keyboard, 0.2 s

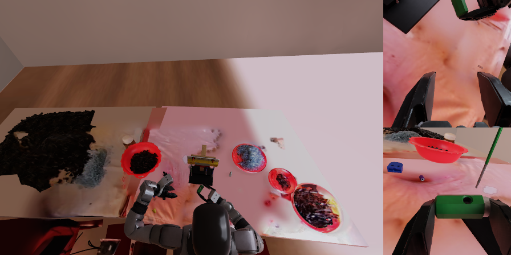R 58 988 386, -80 7 60, 58 -22 79, 48. L -85 939 347, 71 70 9, 40 -29 -87, 41. Camera 1077, 1 76 65, 100 -1 0

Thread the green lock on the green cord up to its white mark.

R> a17 f18 w39 k8 e4 l2 x11 L> d1
